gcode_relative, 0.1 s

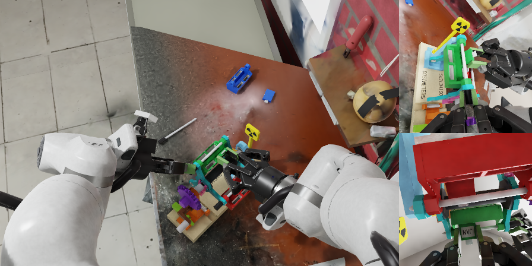R 500 -132 212, 81 53 -25, -54 84 2, 27. L 485 -36 224, -6 -85 -52, -59 -39 71, 12. Camera 2 62 1208, 50 -13 -86, -25 -97 0

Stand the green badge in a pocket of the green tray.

T1 G91 G1 X0.0 Y0.0 Z0.0 A0.0 B0.0 C0.0 S4.5
T2 G91 G1 X0.0 Y0.0 Z0.0 A0.0 B0.0 C0.0 S0.0
